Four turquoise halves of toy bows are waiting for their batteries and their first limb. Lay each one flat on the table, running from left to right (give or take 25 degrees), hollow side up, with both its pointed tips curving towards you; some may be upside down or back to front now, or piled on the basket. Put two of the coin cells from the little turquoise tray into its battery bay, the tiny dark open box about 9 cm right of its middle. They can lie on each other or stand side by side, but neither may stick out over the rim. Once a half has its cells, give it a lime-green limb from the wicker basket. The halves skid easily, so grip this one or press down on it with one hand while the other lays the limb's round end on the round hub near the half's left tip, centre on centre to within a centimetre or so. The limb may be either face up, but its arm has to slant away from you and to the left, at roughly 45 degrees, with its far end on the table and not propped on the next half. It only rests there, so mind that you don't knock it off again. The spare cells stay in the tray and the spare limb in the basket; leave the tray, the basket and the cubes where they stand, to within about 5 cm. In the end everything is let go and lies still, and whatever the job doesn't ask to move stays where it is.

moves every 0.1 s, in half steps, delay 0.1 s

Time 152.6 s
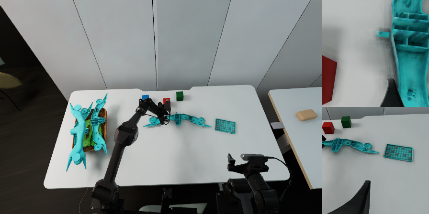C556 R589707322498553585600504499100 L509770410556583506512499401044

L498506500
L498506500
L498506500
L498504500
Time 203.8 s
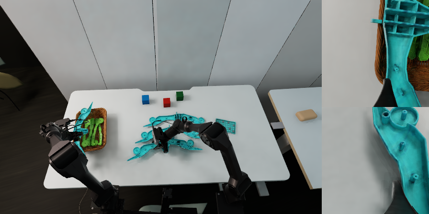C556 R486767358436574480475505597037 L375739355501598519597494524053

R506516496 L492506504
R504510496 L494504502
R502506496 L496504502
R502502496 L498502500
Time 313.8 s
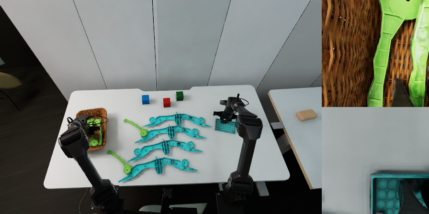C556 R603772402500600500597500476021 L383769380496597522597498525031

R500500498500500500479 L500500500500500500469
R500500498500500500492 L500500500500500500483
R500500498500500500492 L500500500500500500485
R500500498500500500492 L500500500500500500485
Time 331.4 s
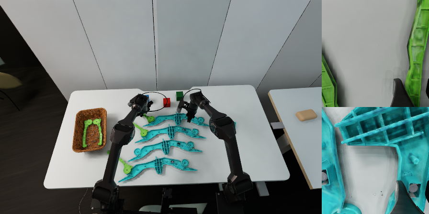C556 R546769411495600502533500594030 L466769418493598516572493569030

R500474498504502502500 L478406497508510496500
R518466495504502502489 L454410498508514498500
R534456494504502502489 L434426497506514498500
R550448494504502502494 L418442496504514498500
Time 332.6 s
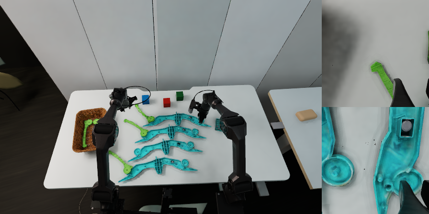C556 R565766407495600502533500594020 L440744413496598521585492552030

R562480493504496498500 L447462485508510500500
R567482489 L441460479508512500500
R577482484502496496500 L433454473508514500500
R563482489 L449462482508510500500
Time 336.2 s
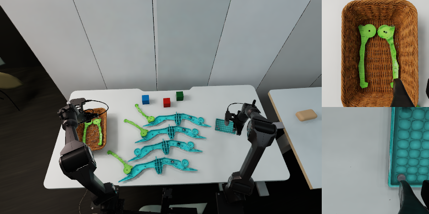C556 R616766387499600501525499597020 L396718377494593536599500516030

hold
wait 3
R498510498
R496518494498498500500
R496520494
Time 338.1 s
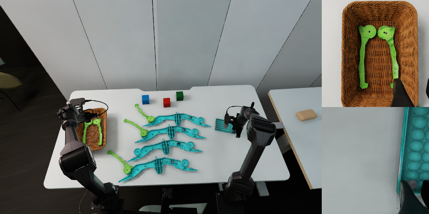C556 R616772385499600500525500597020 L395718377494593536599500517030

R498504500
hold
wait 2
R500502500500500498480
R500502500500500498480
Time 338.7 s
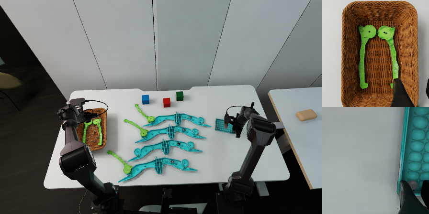C556 R616772385499600500525500597014 L395718377494593536599500517030

R500500502500502500492
R500500500500502500492
R500500500500502500492
hold
R498480500
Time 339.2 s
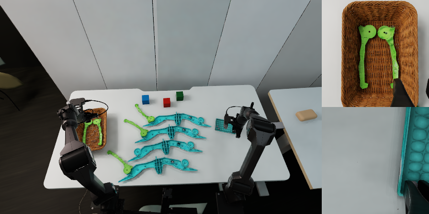C556 R616772385500600500524500597009 L395718377494593536599500517030

R498460500
R470452503
R441444509
R437452511502498500492
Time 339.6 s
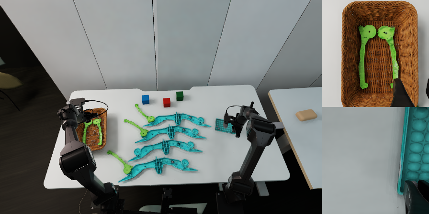C556 R613769385500600500525500597009 L395718377494593536599500517030

R430464509
R424474504
R418478502
R438480501500500502492
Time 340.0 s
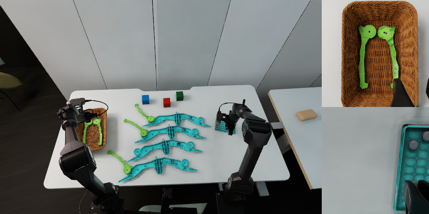C556 R601766387500600500524500597009 L395718377494593536599500517030

R438480499
R432480497500498500492
R418480496
R436480497
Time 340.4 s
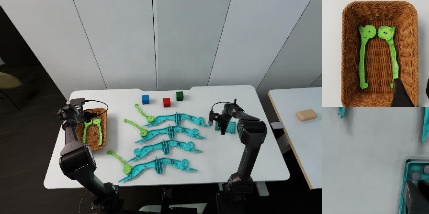C556 R590766387500600500523500597009 L395718377494593536599500517030

R438480493
R432480489
R423478484500500502492
R440478489
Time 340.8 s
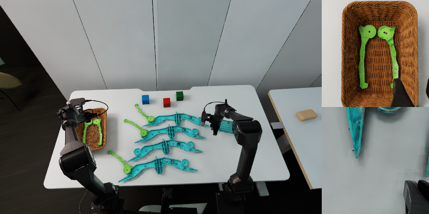C556 R578766386500600500522500598009 L395718377494593536599500517030

R441478485
R433480481
R419478476
R439480481
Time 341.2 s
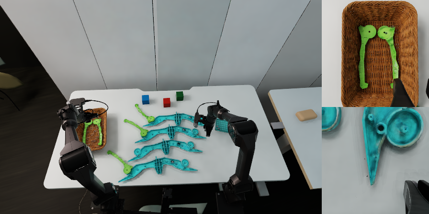C556 R569765385499600500521501598009 L395718377494593536599500517030

R441478477
R437478473
R427478468500500500492
R445480475
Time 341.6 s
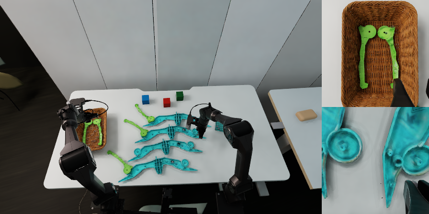C556 R556765380499600499521501598009 L395718377494593536599500517030

R445480471
R442478465
R430478459
R448478467
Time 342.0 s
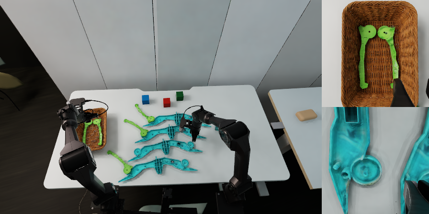C556 R546764375499600499521501598009 L395718377494593536599500517030

R450478466502498500492
R450478462
R446478459
R455480468
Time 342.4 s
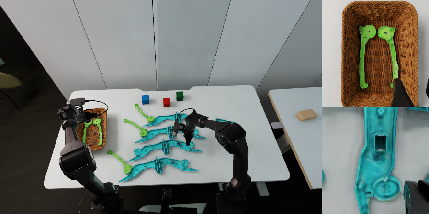C556 R537764369500600499520501598009 L395718377494593536599500517030

R465484476
R471488481
R473490483
R477492485
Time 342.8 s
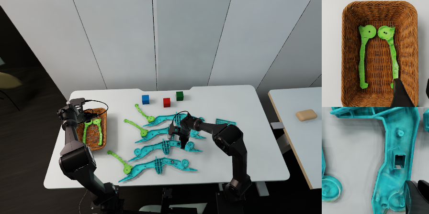C556 R530763365500600500520500598009 L395718377494593536599500517030

R484492491
R490498496
R492504498
R492506500
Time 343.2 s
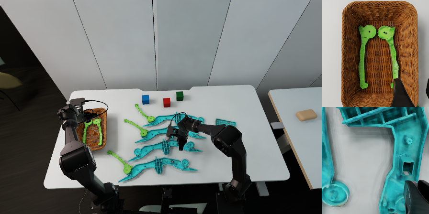C556 R528764363500600500520500598009 L395718377494593536599500517030

R490508502
R490508502
R490502504
R492496504
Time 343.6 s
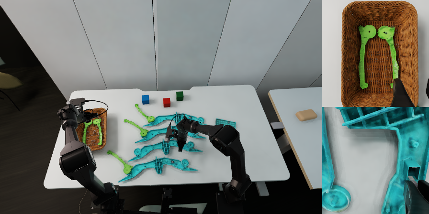C556 R527766362501600499520501598009 L395718377494593536599500517030

R496494504
R496492506
R496492506
R496492504
R496492504
R496492504
R498494504
R498494504
R500494502
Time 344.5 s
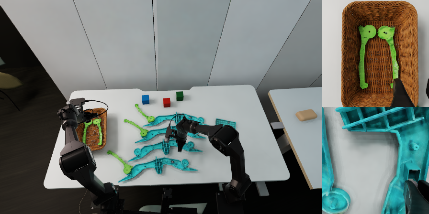C556 R527766362501600499520500598009 L395718377494593536599500517030

R500496502
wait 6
R494500500
R488500499
R490504498
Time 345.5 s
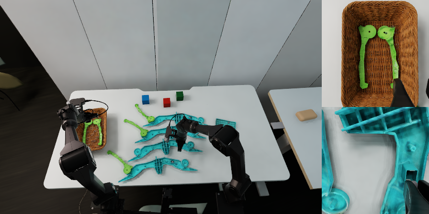C556 R526766363500600500520500598009 L395718377494593536599500517030

R494510496
R500516496
R500518496
R500520496
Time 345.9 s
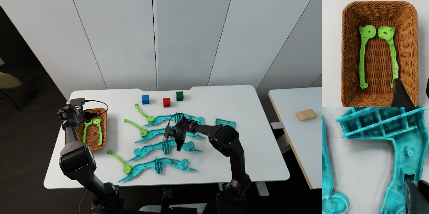C556 R525765363499600501520499598009 L395718377494593536599500517030

R500520496
R500516496
R500514496
R500514498
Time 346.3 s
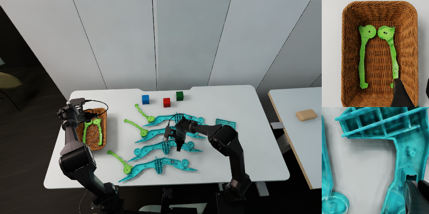C556 R525766363500600501520500598009 L395718377494593536599500517030

R500514498
R500512498
R498510498
R498506498
hold
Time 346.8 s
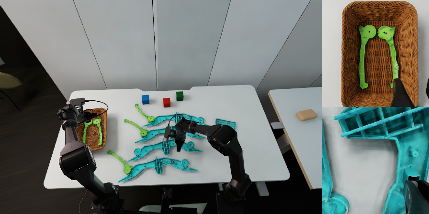C556 R525768363500600500520500598009 L395718377494593536599500517030

hold
hold
hold
R500500500500498500514 L500508506496500498500
R502500500500498500513 L499516512494498498500
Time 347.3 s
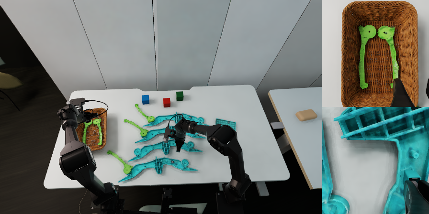C556 R525768363500600500520500598010 L395718377494593536599500517030

R504480500500500500510 L499522516492496496500
R506458502500502500500 L499528516490496494500
R527458523498518500500 L501534518488496493500
R548462544498532502500 L501540522484496493500
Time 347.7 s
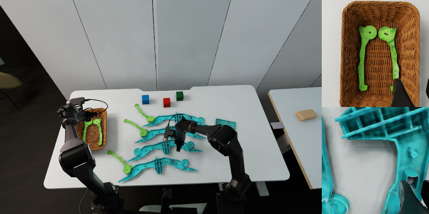C556 R525766363500600500520500598020 L394720380495594535598499519030

R546476540498530502500 L501532516486496493500
R554484545498536502500 L501536516486496493500
R556490549498540502500 L501540518484494493500
R544490538500534502500 L503536516486496495500
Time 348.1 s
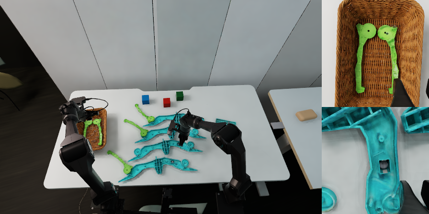C556 R532763370500600500535500594020 L394725383497595530598496521030

R552492541498538502500 L503540516484494495500
R558496543498540502500 L503544518484494493500
R546496534498532502500 L503536516486496493500
R556500537496536500500 L503542514484496493500
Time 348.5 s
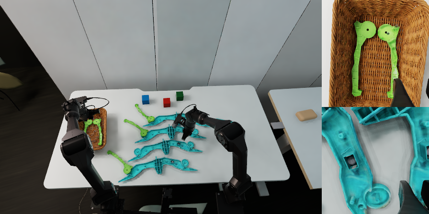C556 R540763378499600502552499585020 L394731386499597524597495525030

R562504537496540500500 L505548514482494495500
R551502528496534500500 L505542512484496495500
R561502531496536502500 L507546512484494495500
R566502533496540502500 L505548514482494495500
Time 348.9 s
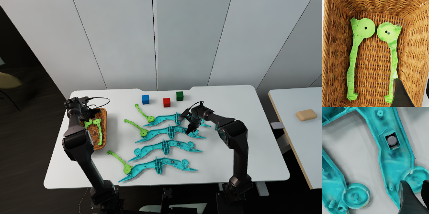C556 R549763384500600502567499574020 L394737389502598518596493528030

R555502525496534502500 L506540510484494495500
R563502525496536502500 L506540506486496497500
R569502525496538502500 L504540504488498497500
R557502521496534502500 L504532502490498500500
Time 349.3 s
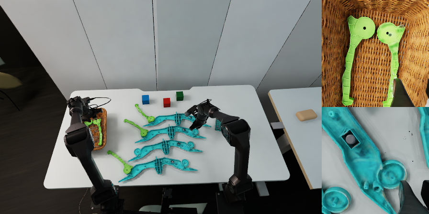C556 R558764389500600502579499561020 L394743392503599513595492532030

R567502521496538502500 L504534502488498497500
R573502522496540502500 L506536504488498497500
R561502517496534502500 L506532504490498498500
R569502515496536502500 L506534500490498500500
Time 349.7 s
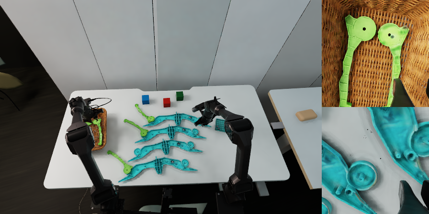C556 R569764394500600502589499545020 L393747393505599510594492533030

R573502514496538502500 L504536500490498500500
R564500511496534502500 L504530500492500500500
R570500509496536502500 L504532498492500500500
R576502510496538504500 L504532498494500500500
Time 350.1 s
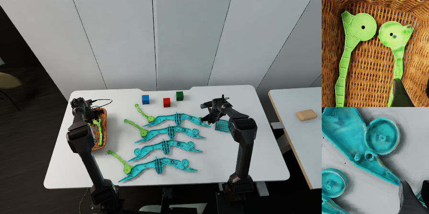C556 R578765397500600502596499530020 L394752393505600508593492535030

R566502505498534504500 L504528498
R572502503498536502500 L502530500
R576500504498538502500 L502532500
R568500503498534502500 L502532498
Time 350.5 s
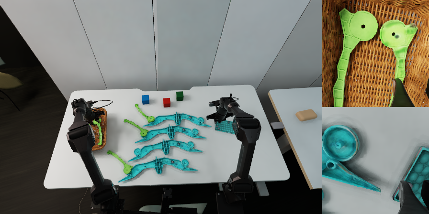C556 R591765399500600502600499510020 L394755393506600506593492535030

R566500501498534502500 L504530498
R556500499498530504500 L504526496
R550500498498526504500 L504524496
R544500498498522504500 L504522496
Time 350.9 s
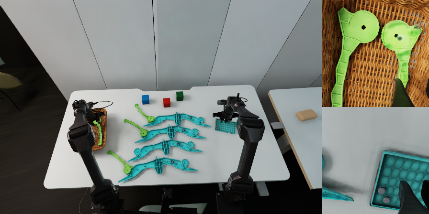C556 R601766400501600502600499493020 L393758393506600506593492535030

R534500498496518502500 L504520498
R526500495496516502500 L504520498
R522498495498514502500 L504520496
R522498495498514504500 L504520496
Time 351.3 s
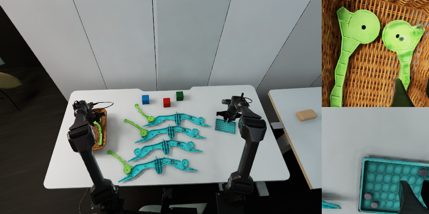C556 R606766400501600502599499485020 L393759393506600506593493536030

R522498497498512504500 L504520496
R522498497498512502500 L504522496
R518498495498512502500 L504520496
R512498495498510502500 L504518496
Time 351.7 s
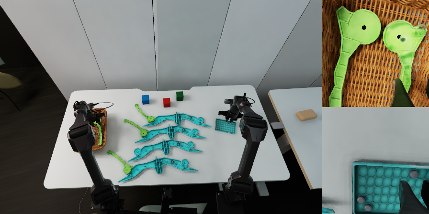C556 R609766401501600502598500480020 L393760393505600506593493536030

R508498494498506502500 L504516496
R506498494 L504514496
R504498494 L506512496
R504498494 L506512496
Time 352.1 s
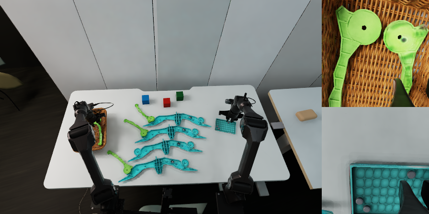C556 R610766401501600502598500478020 L393761393505600506593493536030

R504498494 L504510496
R504498496 L502508498
hold
hold
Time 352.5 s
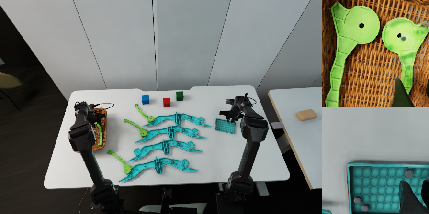C556 R611766400501600501597500477020 L394762393506600505593493535030

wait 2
R500510500 L502512502
R500518502 L502522502
R502522502 L502526502
R502522502 L502524500498500500500
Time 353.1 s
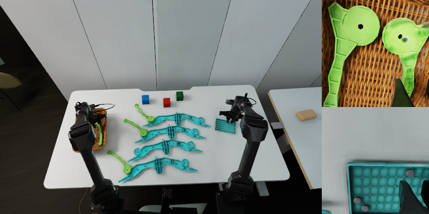C556 R610767399500600500597500477020 L394764393506600505593493535030

R502520504 L502520500
R502518506 L502518502
R502518504 L502516502
R500518504 L500516504
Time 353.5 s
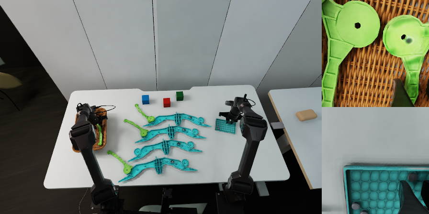C556 R611770399500600499597500477020 L395768392506600503593493535030

R500516502 L500514502
R500512500 L500510502
R500508500 L500504500
R500506500
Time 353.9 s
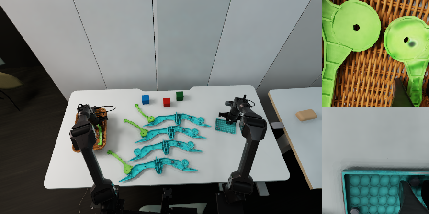C556 R611772400500600500597500477020 L395770393506600504593493535030

R500506498
R500506498
R500506498
R500504498
hold
